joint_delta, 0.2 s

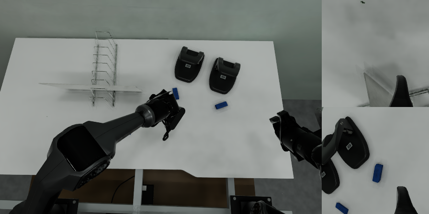R joints -28 67 -26 37 27 3, 243 -362 223, 57 -2 -82, -73 -46 -49, 39. L joints -48 136 -94 27 61 60, 341 22 83, 23 31 -92, -83 56 -2, 39. Camera 105 -23 829, 31 0 -95, -1 -100 0

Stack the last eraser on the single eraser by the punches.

R500500500500500500501 L521454633480520289502
